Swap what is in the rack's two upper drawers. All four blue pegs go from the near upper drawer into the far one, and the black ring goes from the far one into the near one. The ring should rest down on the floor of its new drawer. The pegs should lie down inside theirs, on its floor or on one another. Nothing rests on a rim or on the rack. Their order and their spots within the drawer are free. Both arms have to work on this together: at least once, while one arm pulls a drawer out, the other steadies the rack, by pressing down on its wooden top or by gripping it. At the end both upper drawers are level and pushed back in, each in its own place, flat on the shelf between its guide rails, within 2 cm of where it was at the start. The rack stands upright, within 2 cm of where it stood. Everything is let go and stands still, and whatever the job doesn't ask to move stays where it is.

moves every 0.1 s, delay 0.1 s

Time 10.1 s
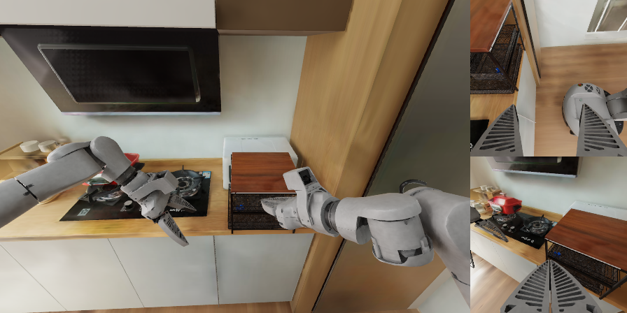C530 R526598360457554572587502550000e600599258 L469629357560580505501505400119e388549276 E500530

B521496500
B521496500
B521495500
B521495500
B521495499
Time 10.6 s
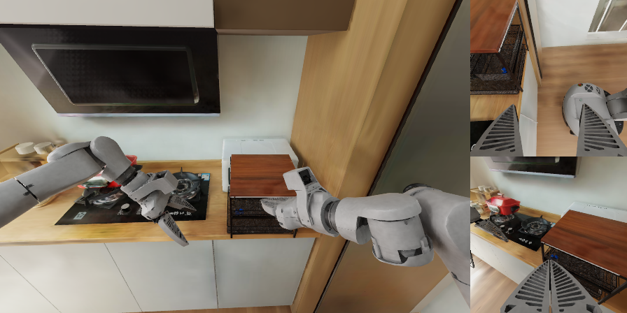C530 R525600360457554572586502550000e600601259 L469631356560580505502505400119e388551275 E500530

B521495499
B521495500
B521496500
B521496500
B521496500
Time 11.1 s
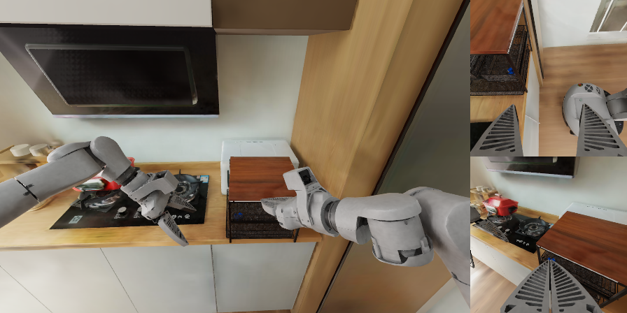C530 R523599361458554572587502550000e597600259 L466630357560580505501505400119e385550277 E500530

B521495499
B521495500
B522495500
B522495499
B522495500
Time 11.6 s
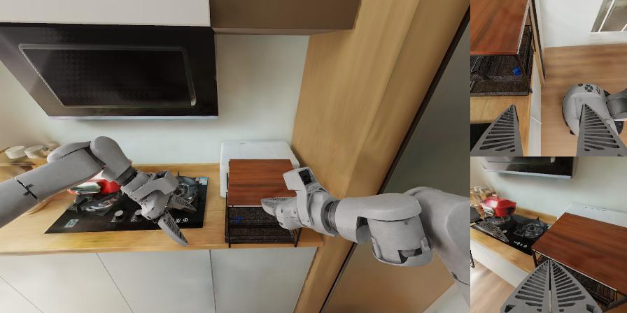C531 R527600362457554572586502551000e602602261 L470631358560580506502505400119e390551276 E500530

B521495500
B521496499
B521496500
B521496500
B521495499
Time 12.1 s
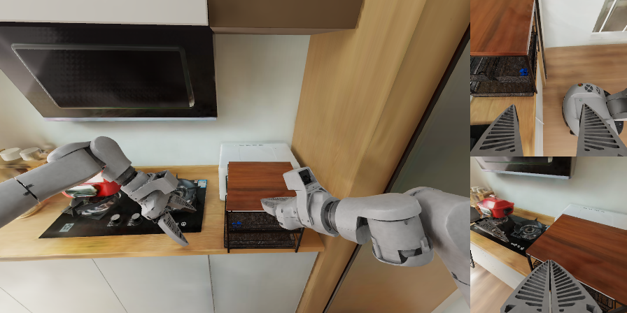C530 R523601360458554572587502549000e597602258 L467632357560580505501505400119e385552277 E500530

B521495499
B521495500
B521495500
B521496500
B521496500
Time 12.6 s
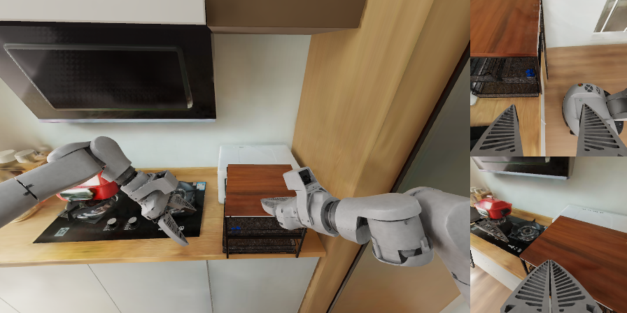C530 R523597364458554572587502550000e597598261 L467628360560580505501505400119e386548280 E500530

B521496500
B521495499
B521495500
B521495500
B521495499
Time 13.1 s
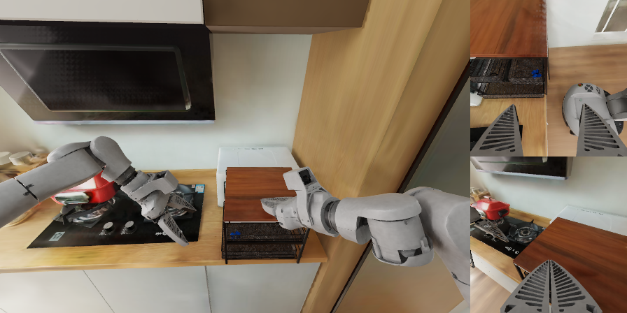C531 R525602362456554571586502552000e601604262 L468633357559580506503505400119e389553275 E500530

B521495499
B521495500
B522496500
B522496499
B522496500
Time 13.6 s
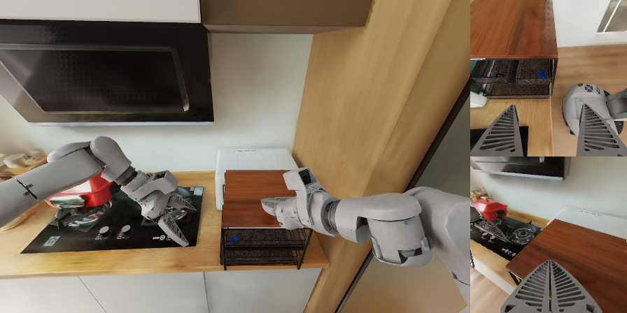C530 R521600361457554572586502551000e596602260 L465632357560580505502505400119e384552276 E500530

B521495500
B521495499
B521495499
B521495500
B521496500
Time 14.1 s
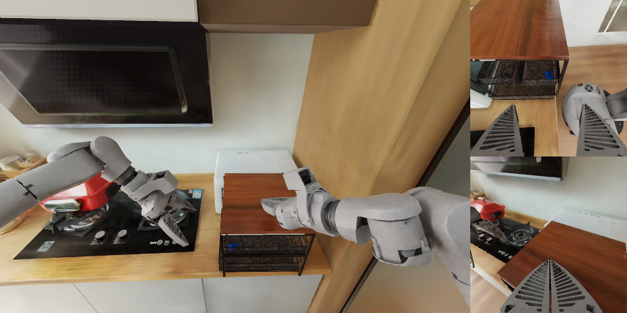C530 R525600362457554572587502550000e600601260 L469631358560580505501505400119e388551278 E500530

B521496499
B521496500
B521495500
B521495499
B521495500
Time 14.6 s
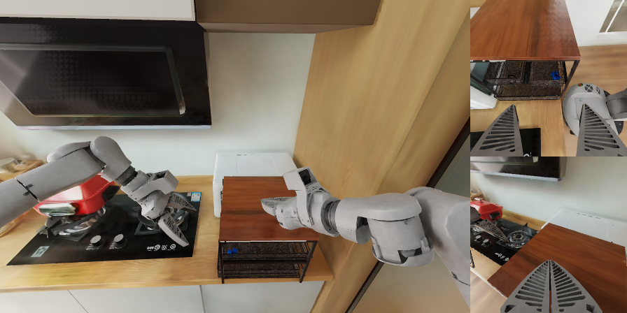C530 R524600360458554573587502549000e597602257 L468632356560580505500505400119e386552277 E500530

B521495500
B521495500
B521495500
B521496499
B521496499
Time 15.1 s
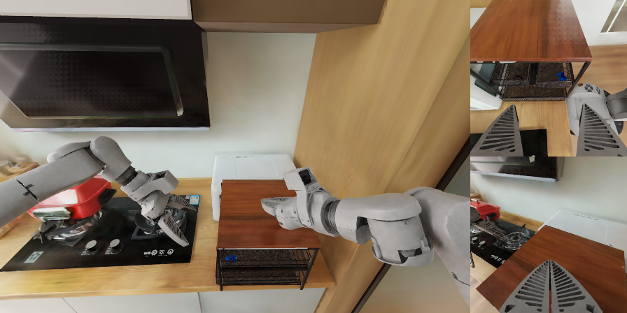C530 R523599360457554572586502550000e597600258 L467630356560580505501505400119e385550276 E500530

B521496500
B522495500
B522495499
B522495499
B521495500
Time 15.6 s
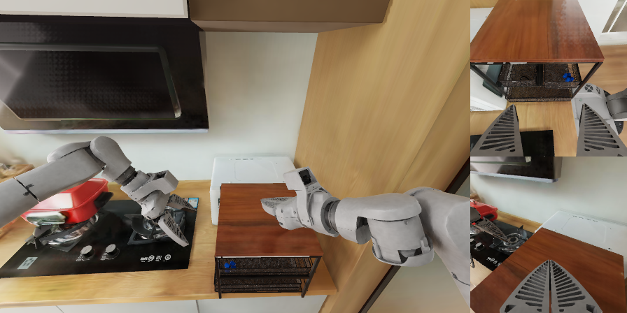C531 R525603361457554572586502551000e600604259 L468634357560580506502505400119e388554275 E500530

B521495500
B516496500
B511497500
B507498500
hold
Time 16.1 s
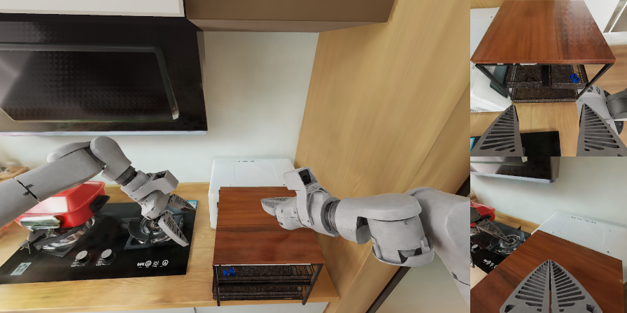C530 R524600354457554572586502550000e599601252 L468631350560580505502505400119e387551270 E500530

hold
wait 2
R500506500 L514506501500501499500
R500511501 L529511501500502498500
R500519500e514496480 L546516502500503498500
R500522500e523491476 L556519504500503497500e518512527
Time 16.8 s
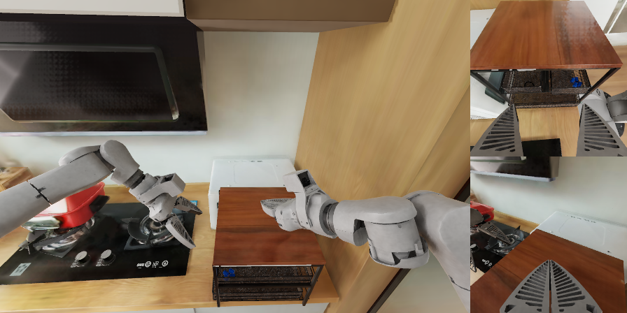C530 R524603355457554572586502550000e599601249 L477635350561579503499505400119e390555273 E500530

R501523500 L557521504500503497500e520509528
R500522500 L548519508501502497500
R500519499e518489485 L531521506
R500515499500499501500e519488489 L516525503
R503508501 L506516501e505501506
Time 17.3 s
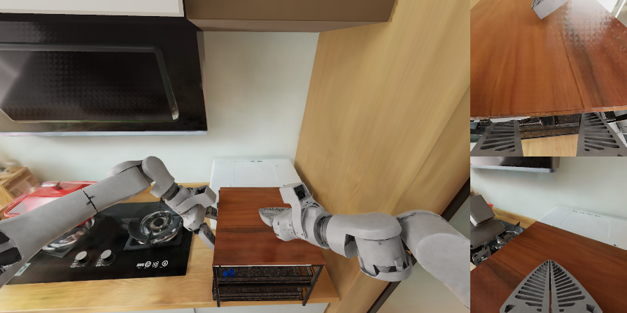C530 R524612356456553572586501551000e607598242 L497647352564577502496505400119e398560282 E500530

R501505498 L503506499e501496504
L499497504
L500499502
hold
hold
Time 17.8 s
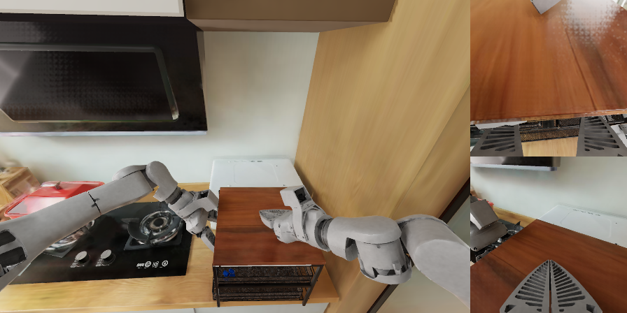C530 R524613355456554572586502551000e609596240 L498649352564577501496505400119e399561283 E500530

hold
R501500500
R501501500
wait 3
R500501501
hold
hold
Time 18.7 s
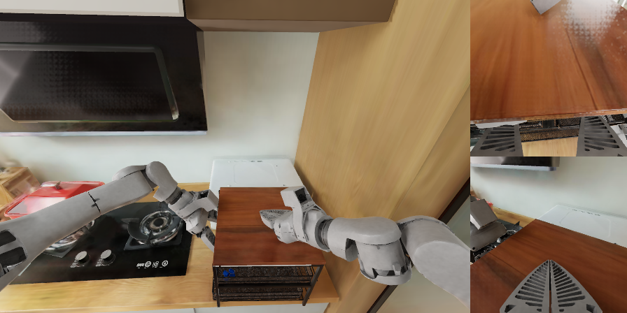C530 R524614356456554572586502551000e609596240 L498649352564577501496505400119e399561283 E500530

R499502499
R499502499
R499502499
R500502499
hold
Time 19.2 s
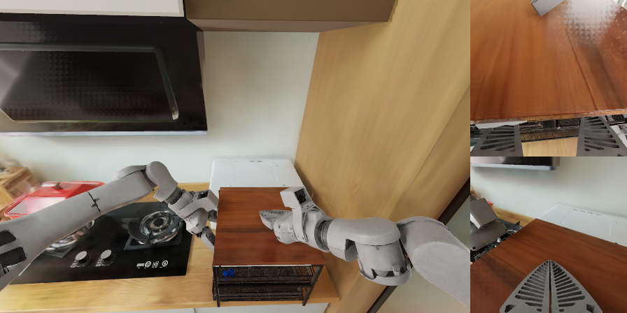C530 R524614356456554572586502551000e609596239 L498649352564577501496505400119e399561283 E500530

R500502500e498501504
hold
hold
R500502499
R500502499
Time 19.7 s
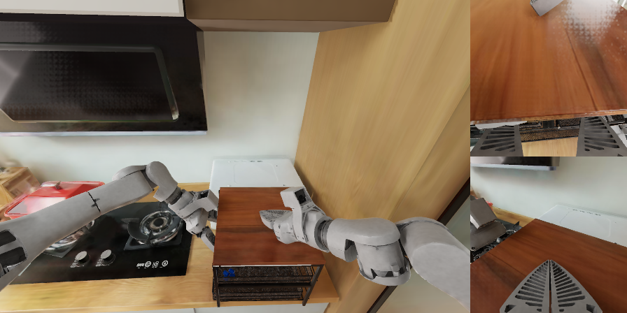C530 R524614356456553572586502551000e609596239 L498649352564577501496505400119e399561283 E500530

R500502499
R500502499
R500502499
R500502499
R500502499
R500502499
R500502499
R500502499
R500502499
R500502499
R500502499
R500502499
R500502499 L495499499
R500502499 L490499499
R500502499 L482500499500499504500
R500502499 L477501498499499507500e493483501
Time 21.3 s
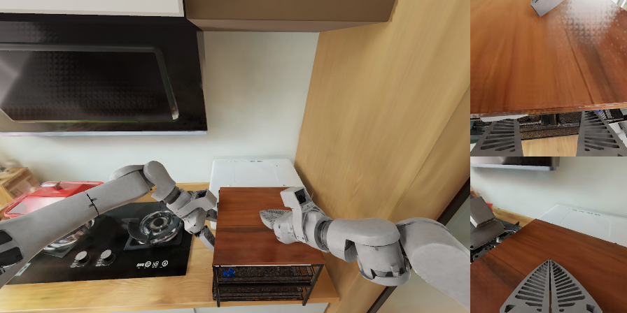C530 R524614356456553572586502551000e609596239 L495649351563578502496505400119e397559283 E500530

R500502499 L470501499500498511500e493478502
R500503499 L463499505501497513500
R500502499 L462499504501497514500
R500502498 L463500501501497514500
R500502498 L464500501501497514500
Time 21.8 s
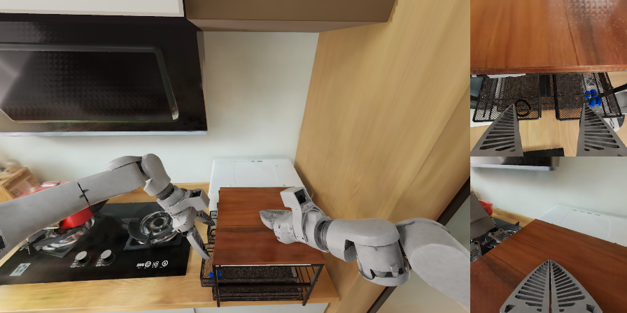C530 R524614356456553572586502551000e609596239 L480650351546589503499505400119e395551284 E500530

R500502498 L464500501500497514500e498478506
R500502498 L468499501500498513500e499477508
R500502498 L470492508502497511500
R500502498 L482494506502498506500
R500502498 L493498502
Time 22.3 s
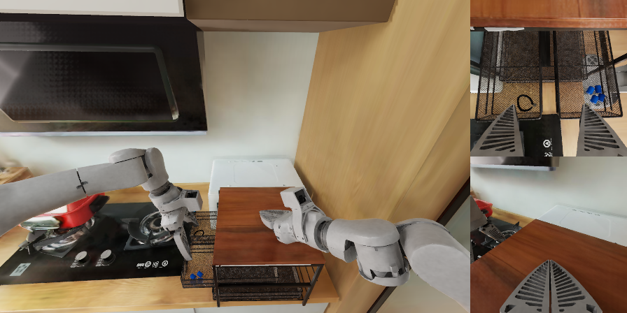C530 R524614356456553572586502551000e609596239 L466651351528596505501505400119e395544286 E500530

R500502498 L497500500
R500501498 L497500500
R500501498 L497500501
R500501498 L496500501
R500501498 L497500500
R500501498
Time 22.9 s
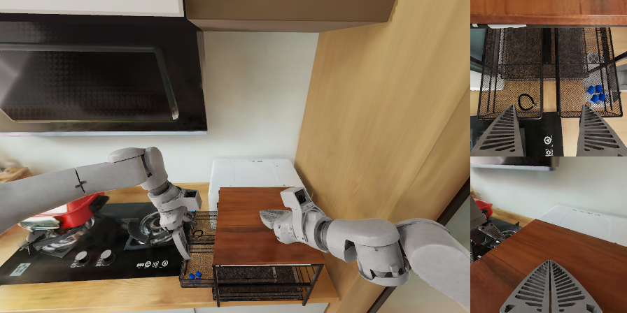C530 R524614356456553572586502551000e609596239 L466651351527596505501505400119e394544286 E500530

R500501498
hold
hold
L503486497499496500460
L506472495498492500460
L507478489497480500460
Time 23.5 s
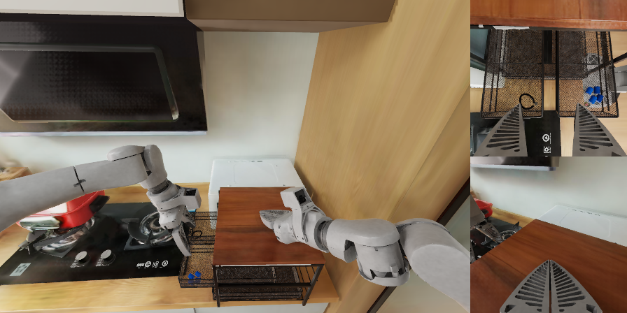C530 R524614356456553572586502551000e609596239 L466646350526596505507504400075e394542286 E500530

L505491484496470501460e501500501
L504502477494468501460e502477507
L502501479494468501460
L499496483495462502473e502460507
L494494479493453503495e500463504
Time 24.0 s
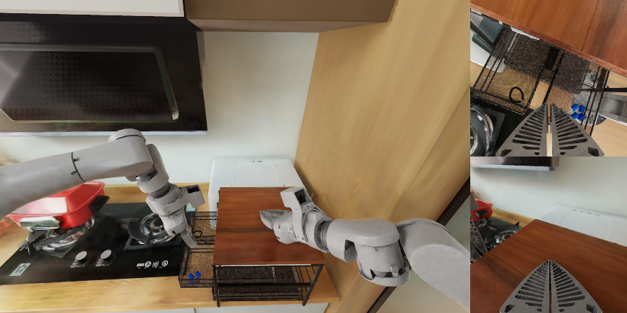C530 R524614356456553572586502551000e609596239 L470645344525596509544497410000e394538287 E500530

L492493471491445504500e498465500
L491490466489437505500e495467495
L486487463487429506500e491470490
L478487459484422508500e489473486
L469495452480418510500e490469487
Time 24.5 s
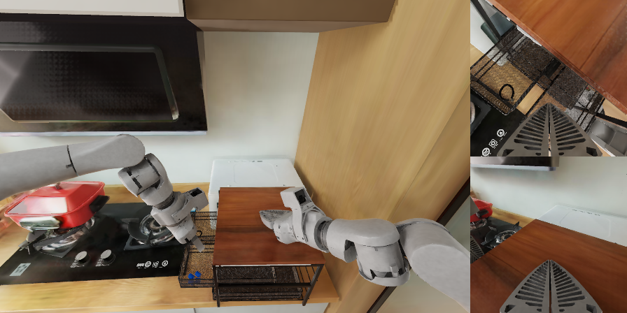C530 R524614356456553572586502551000e609596239 L479645341529594516571491430000e394531287 E500530

L460506444476416511500e494464491
L455523443477430513500e497475496
L456534450482449513500e500488500
L471530469490472509500
L495514498499492502500
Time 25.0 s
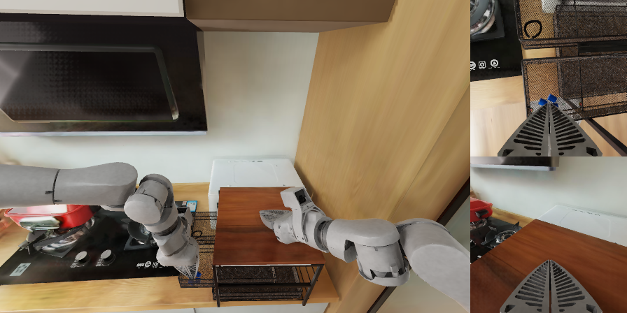C530 R524614356456553572586502551000e609596239 L470656324508599509600492499000e393525286 E500530

L502506503
L500504499e503496504
Le503495503
L500498506
L500499504
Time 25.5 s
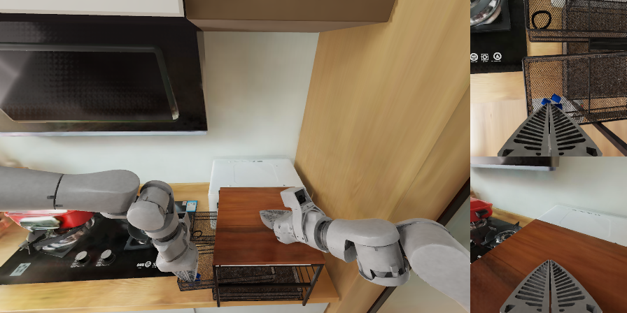C530 R524614356456553572586502551000e609596239 L470657325508599509600492500000e394525288 E500530

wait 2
R500501498
R500501498
R500501498
R500501498 L500500505
R500501498 L500500510
R500502498 L501499512
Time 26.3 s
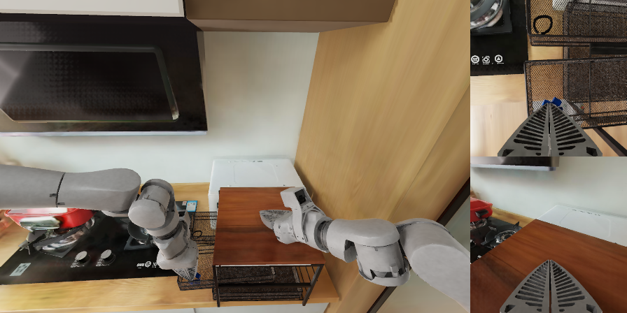C530 R524614356456553572586502551000e609596239 L469658327508599510600492501000e396524289 E500530

R500502498 L501499512e510488510
R500501498 L501499512e512485512
L502495519
L502496512
R500501498 L501499502
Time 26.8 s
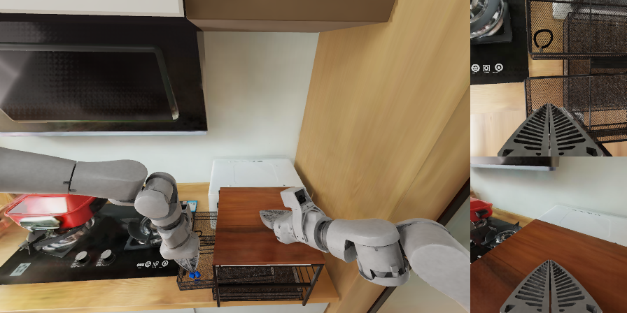C530 R524614356456553572586502551000e609596239 L469657333508599510600492501000e399520293 E500530

L502499499
R500501498 L502499499
R500501498 L502499499
R500501498 L502499499
R500501498
R500501498
R500501498
R500501498
R500501498 L500486497498500500528
R500501498 L501471494496500500528
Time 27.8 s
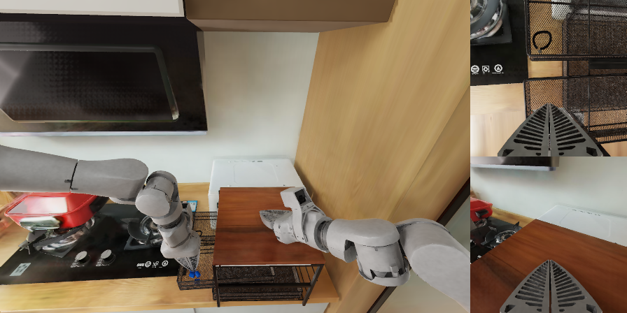C530 R524614356456553572586502551000e609596239 L470655332509599508600491501009e400519293 E500530

R500501498 L505479491494501501518
R500501498 L510494486493501501500e517485513
R500502498 L508507485496500501500e516489513
R500502498 L506510492
R500501499 L503507496
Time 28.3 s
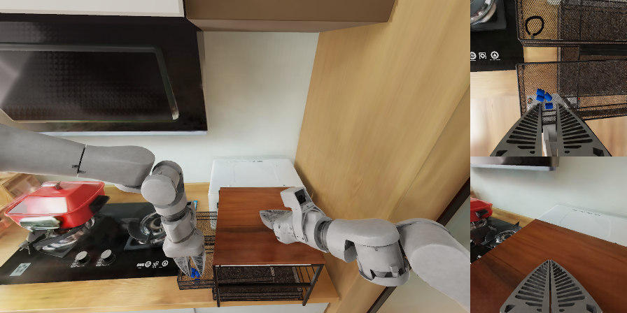C530 R524614356456553572586502551000e609596239 L474652325508600500600492501026e404514296 E500530

L500504498
R500501498 L499502500
R500501498 L499502500
L499502500
L499502500
R500501498
hold
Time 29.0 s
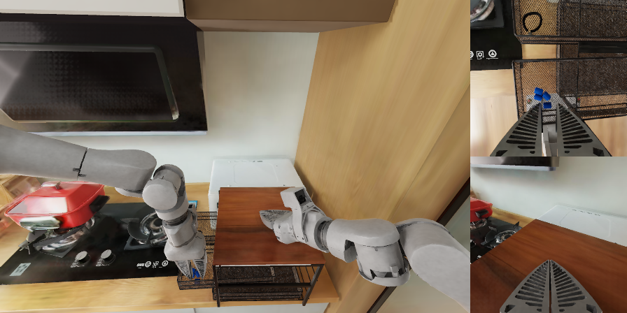C530 R524614356456553572586502551000e609596239 L474653325508600500600492501026e404515296 E500530

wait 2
L499507498
L498513496499501500500
L500515494
L500514496e508499507
L500508498e507496505
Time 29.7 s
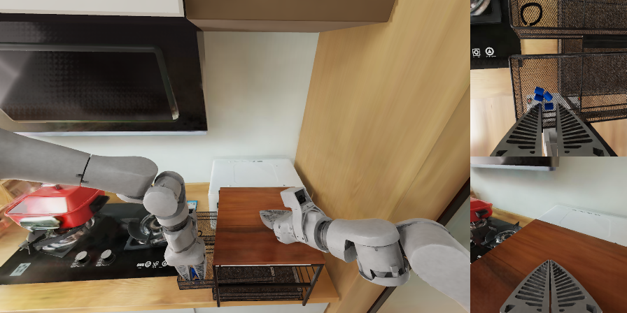C530 R524614356456553572586502551000e609596239 L474659322508600498600492500026e405516297 E500530

L500500503
L501499502
L500499502
L500499502
R500500499
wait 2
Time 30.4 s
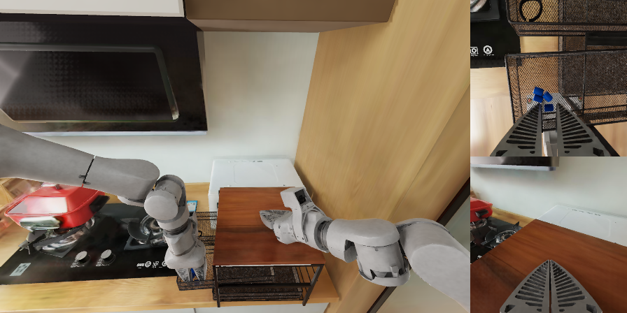C530 R524614356456553572586502551000e609596239 L474659323508600499600492500026e406516299 E500530

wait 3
L500500499500499500473
L500500499500500500473
L500500499500500500486
L500500500500500500486
L498486501500500500486e502484497
L497472502e499475492
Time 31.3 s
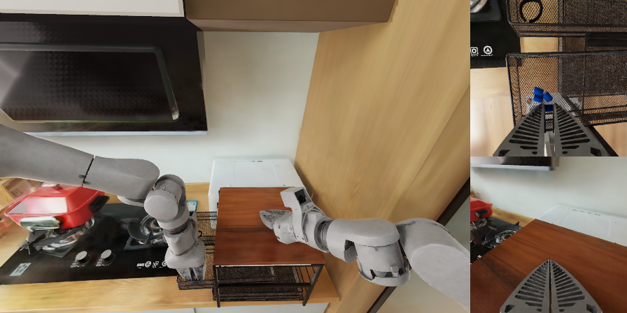C530 R524614356456553572586502551000e609596239 L473658322508600498600492501015e407513298 E500530

L499458517502507499490
L496455525502512499490
L498471541504521499490
L502489550505528499490
L500500549503530500490
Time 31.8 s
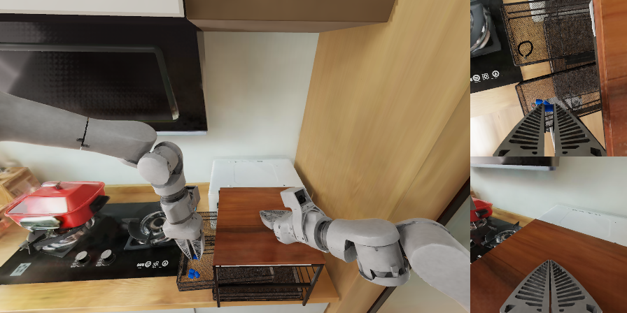C530 R524614356456553572586502551000e609596239 L474642339511599502596490472015e411505299 E500530

L501503546502530500490
L500504544502530500490
R499501499 L501504542502530500490
L501508543502531500490
L503510550503534499490e547506517
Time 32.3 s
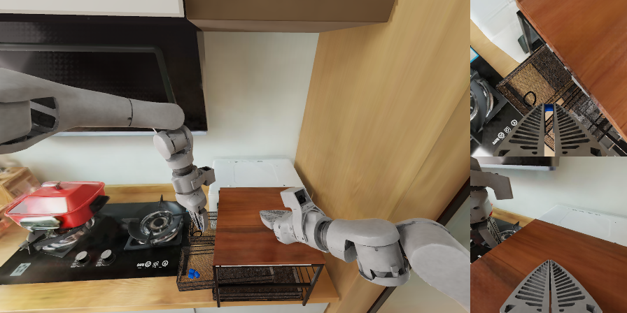C530 R524614356456553572586502551000e609597239 L475642361513599502571492430015e426510308 E500530

L505524540502528499490e542515516
L507536529502522500490e535526515
L508537509500511500490e520526510
L505530497499503500490
L501516498
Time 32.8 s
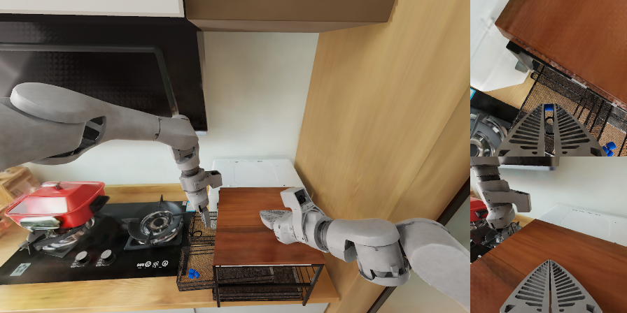C530 R524614356456553572586502551000e609597239 L477655371515599500551493414015e437517313 E500530

L500506501
R500501499 L500502502
L500502502
L500502502
R500502499 L500502502
L499501502
hold
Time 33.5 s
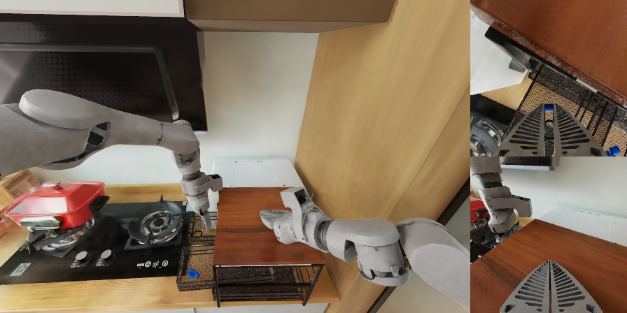C530 R524614356456553572586502551000e609596239 L477656371514599501550493414015e438519314 E500530

hold
hold
L500500500500500500514
L500500500500500500509
L500500500500500500506
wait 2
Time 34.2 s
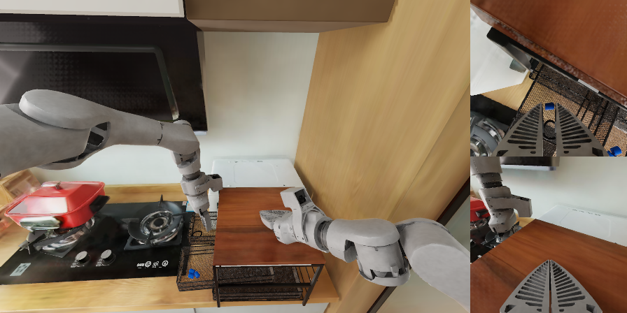C530 R524614356456553572586502551000e609596239 L477656371514599501550493414023e438517313 E500530

hold
L499485501
L498469502
L497465487501511500500
L497468472502522499500
L500480462503528498500
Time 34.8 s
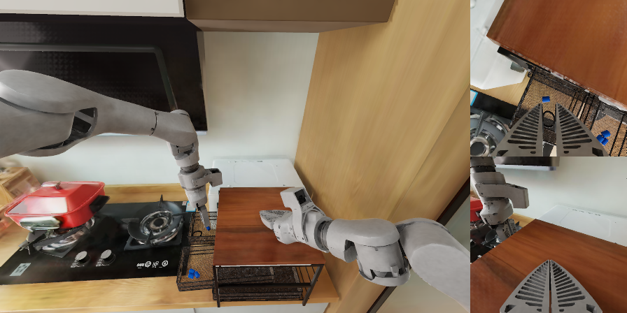C530 R524614356456553572586502551000e609596239 L475646365514599500536495407023e432510310 E500530

L502490459504531498500
L503496454503532498500e467488483
L504496455503532497500e469492483
L502499452502532497500
L502498453503532498500
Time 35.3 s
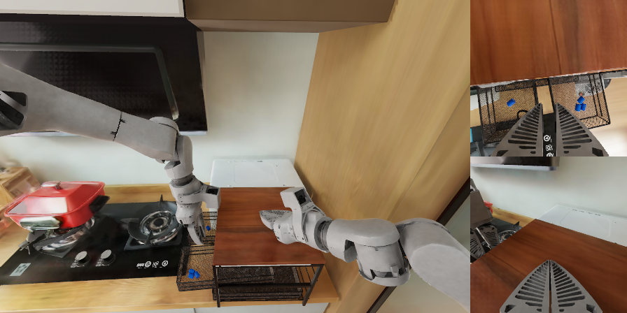C530 R524614356456553572586502551000e609596239 L474645342515599498478501402023e419502303 E500530

L504503456503530498500
L504511457502529498500
L502520472501517499500
L503525487500505499500e497519506
L501518495e497516505
